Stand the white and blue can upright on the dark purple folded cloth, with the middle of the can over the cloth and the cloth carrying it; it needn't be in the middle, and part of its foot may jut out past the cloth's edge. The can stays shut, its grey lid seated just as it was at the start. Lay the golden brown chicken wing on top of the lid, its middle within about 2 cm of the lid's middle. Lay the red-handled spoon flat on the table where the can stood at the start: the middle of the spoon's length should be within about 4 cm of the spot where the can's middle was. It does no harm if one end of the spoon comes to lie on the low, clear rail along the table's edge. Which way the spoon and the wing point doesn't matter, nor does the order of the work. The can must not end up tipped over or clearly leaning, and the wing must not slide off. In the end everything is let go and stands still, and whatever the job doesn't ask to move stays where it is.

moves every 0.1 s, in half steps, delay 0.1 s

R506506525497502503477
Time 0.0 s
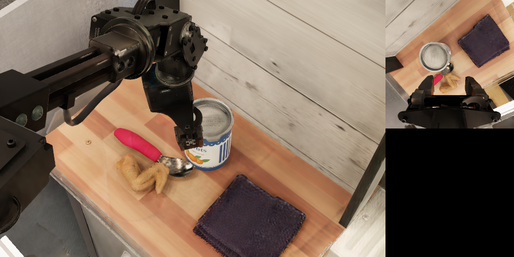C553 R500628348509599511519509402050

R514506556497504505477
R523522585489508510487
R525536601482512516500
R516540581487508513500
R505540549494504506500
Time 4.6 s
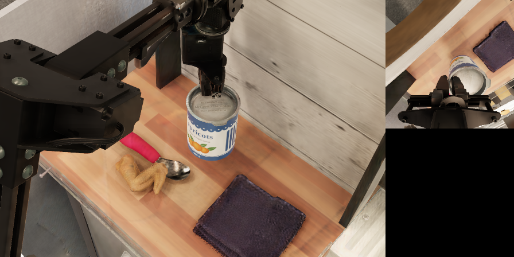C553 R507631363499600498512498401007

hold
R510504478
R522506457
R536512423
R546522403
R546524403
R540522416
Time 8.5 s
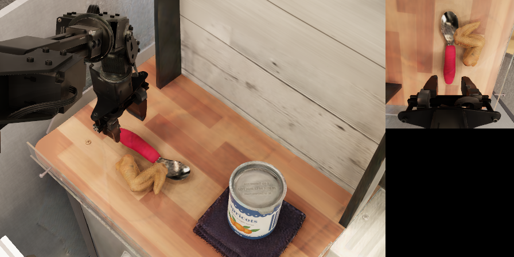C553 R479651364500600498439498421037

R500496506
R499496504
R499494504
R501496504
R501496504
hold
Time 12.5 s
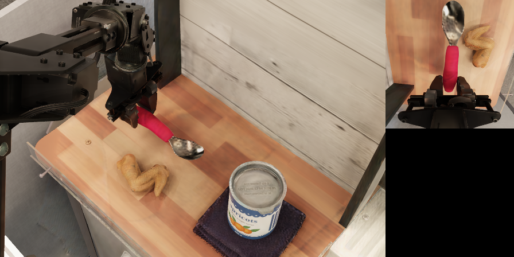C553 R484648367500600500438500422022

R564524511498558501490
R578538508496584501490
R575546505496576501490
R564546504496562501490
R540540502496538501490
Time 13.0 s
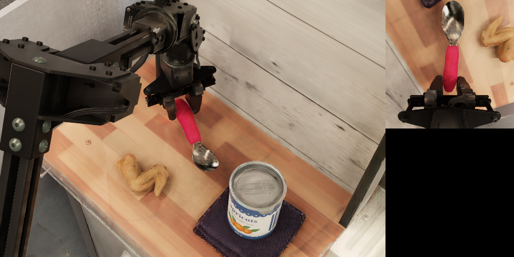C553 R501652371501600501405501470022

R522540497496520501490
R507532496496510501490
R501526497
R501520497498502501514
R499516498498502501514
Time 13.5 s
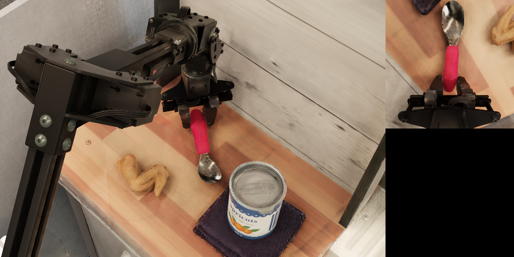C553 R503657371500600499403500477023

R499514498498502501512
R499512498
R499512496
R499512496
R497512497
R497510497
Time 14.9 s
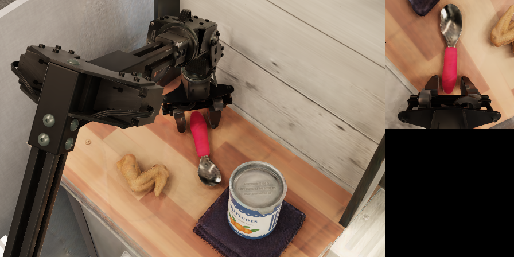C553 R503656369499600498402499479037

R429452456502494499500
R407460446504492499500
R403468447502490499500
R413476453502492499500
R442490471504494499500
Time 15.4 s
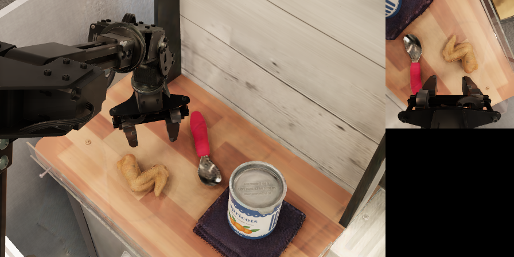C553 R485649356500600498403499477041

R465502484502494499500
R485502494
R493498498
R496496501
R496496499
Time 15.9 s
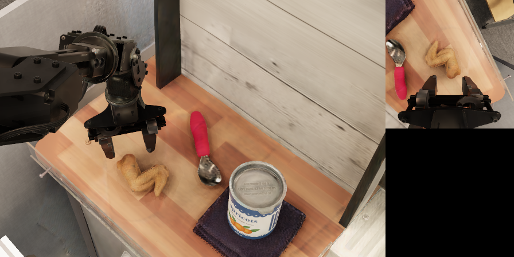C553 R481650354500600498403499475041

R496496501
R496494501
R496496499
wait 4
R501520496
R501538491500496500500
R499544492
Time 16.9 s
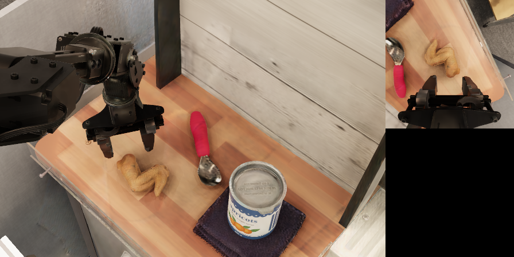C553 R481651355501600502403501475041

R499546492
R500536494
R500528494
R501516496498500501460
R500512494496500501460
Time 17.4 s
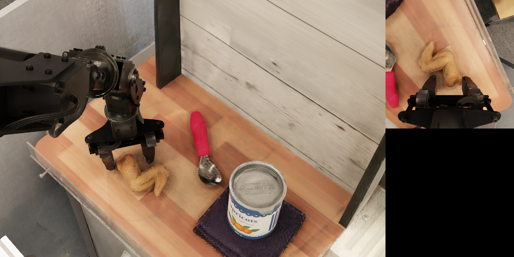C553 R481657354500600501403501475027

R501508496498498501475
R501508497498498501478
R501508496498500501478
R501508496498500501478
R501486497
R501464497
R501426497
R503392501
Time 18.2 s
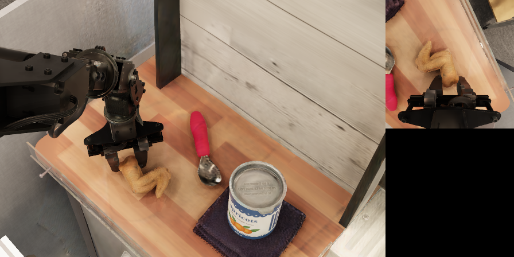C553 R480653352499600496403498474023

R514388504506500498490
R524400503508500498490
R529434499506500498490
R532460496
R522480497
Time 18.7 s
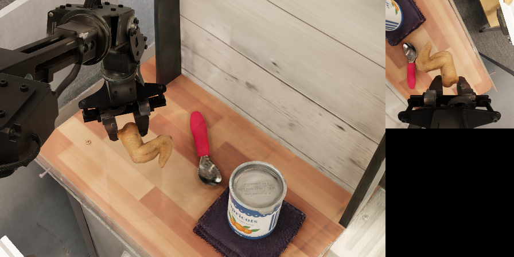C553 R483636351499600497404499473023

R511486501
R505486503
R505488503
R505488503
R505488503
R503490503
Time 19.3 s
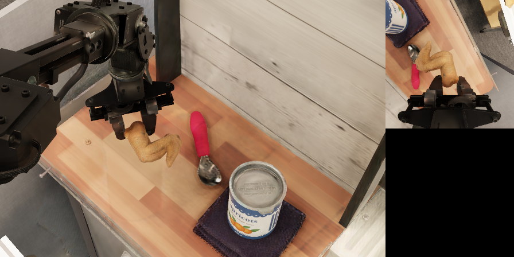C553 R484635351500600498404499473023

R503496501
hold
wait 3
R524498490
R550496479
R586494468
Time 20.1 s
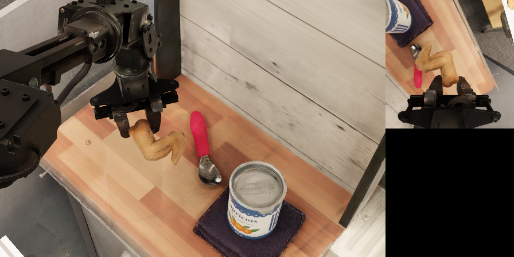C553 R489634350500600499404499472023

R612496457
R614500457500508500490
R607504459500508500490
R574516470
R546526479
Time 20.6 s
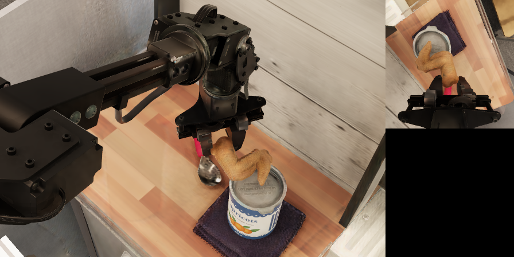C553 R513632341501600501404501473023

R520528491
R505526496
R502520499498500501519
R498514501498500501519
R498512501499500503516
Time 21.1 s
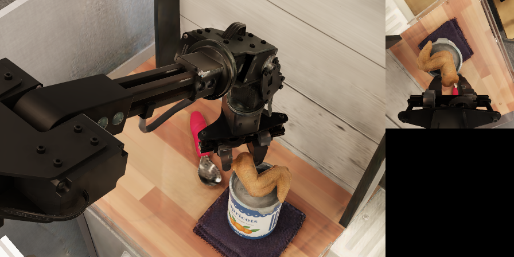C553 R515635340500600500404500474039

R498510501
R499512498
R497510499
R497508499
R500504500
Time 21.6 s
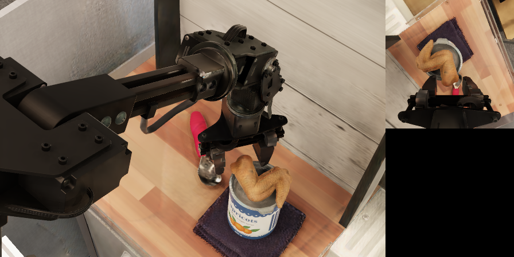C553 R515636340500600499404499474041

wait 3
R500482500
R500464500
R487450504
R473442509
R452446515
R437456519
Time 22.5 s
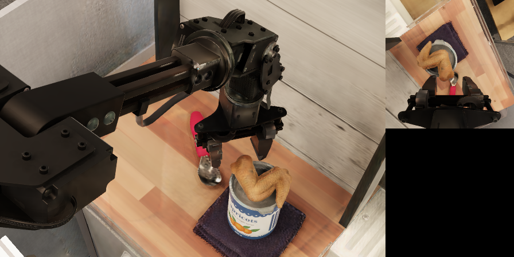C553 R512628340499600498403498475041

R444470516
R459478511
R478488503
R487492500
R493494498
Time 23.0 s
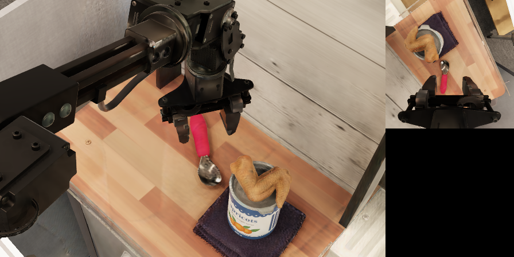C553 R505624343500600500404500473041

R494494500
R494492500
R494494500
R496494501
R496498499
hold
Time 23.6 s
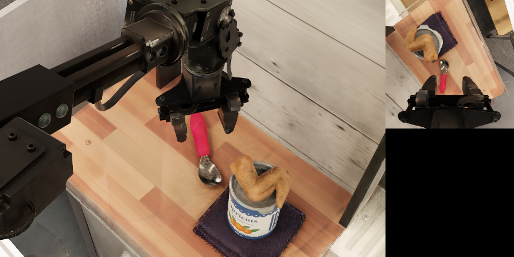C553 R504624343500600500404500473041

hold
hold
hold
hold
hold
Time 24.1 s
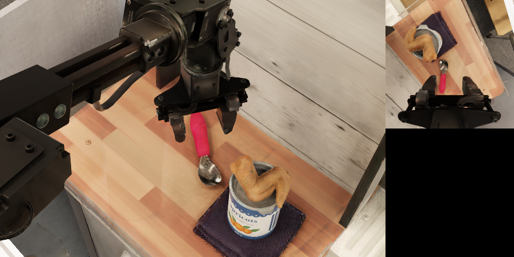C553 R504624343500600500404500473041

hold
hold
hold
hold
hold
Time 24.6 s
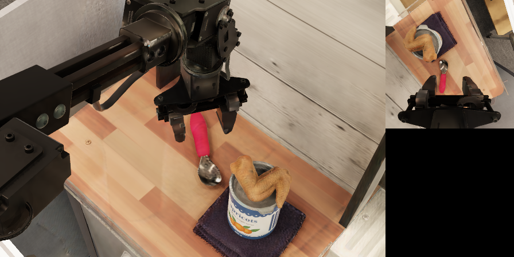C553 R504624343500600500404500474041

hold
hold
hold
hold
hold
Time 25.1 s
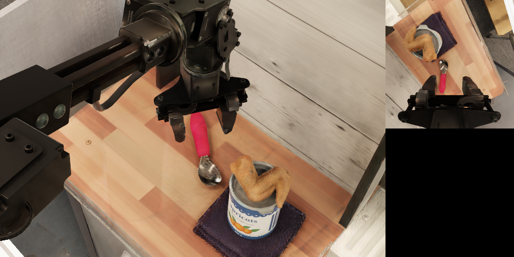C553 R504624343500600500404500474041

done
